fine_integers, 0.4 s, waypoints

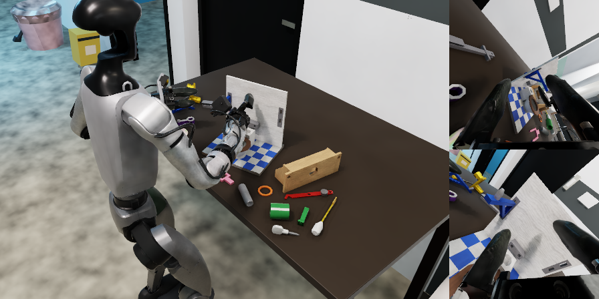R 370 0 152, 71 71 -5, 43 -37 82, 71. L 292 166 134, 94 -34 -4, -14 -49 86, 56. Camera -293 -829 783, 47 65 -60, 81 -58 0
36966,34,15231,14035,16830,20715,7140,29219,16564,13405,16846,6063,13205,5595

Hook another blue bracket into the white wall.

36954,62,15235,14074,16785,20757,7140,31224,26207,10405,22376,2152,15753,5676
